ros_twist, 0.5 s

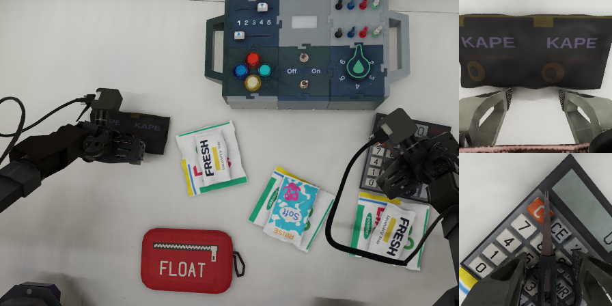R 373 -420 41, 25 7 -97, 59 -80 9, 43. L 371 159 18, -1 -1 -100, -10 -99 1, 62. Camera 297 -187 860, 9 13 -99, 4 -99 -13

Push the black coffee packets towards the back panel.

right_twist: {linear: {x: 0.000, y: 0.000, z: 0.000}, angular: {x: 0.00, y: 0.00, z: 0.00}}
right_gripper: {position: 0.042}
left_twist: {linear: {x: 0.138, y: -0.018, z: 0.007}, angular: {x: 0.00, y: -0.01, z: 0.05}}
left_gripper: {position: 0.062}
